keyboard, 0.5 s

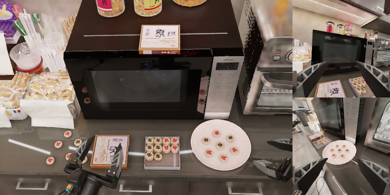R 293 755 439, -65 45 60, 72 11 69, 78. L -147 681 433, 35 -17 92, 93 -8 -36, 78. Camera 847, -4 75 66, 100 5 0

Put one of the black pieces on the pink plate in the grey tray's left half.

R> a21 f3 w13 k3 l4 x40 L> a34 f18 w25 k11 e5 j9 x39
